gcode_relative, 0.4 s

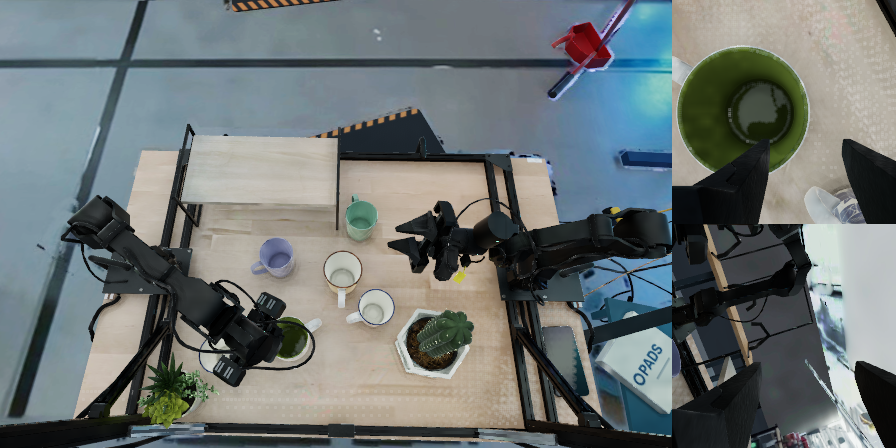R 14 -105 282, -4 98 20, 25 -19 95, 50. L -192 169 141, -16 -31 -94, -88 47 -1, 39. Camera -288 16 1037, 40 0 -92, 2 -100 0

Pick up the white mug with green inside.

T1 G91 G1 X0.2 Y0.4 Z-0.1 A0.0 B0.0 C0.0 S50.0
T2 G91 G1 X-6.5 Y-10.4 Z-32.0 A0.6 B0.0 C0.0 S37.9
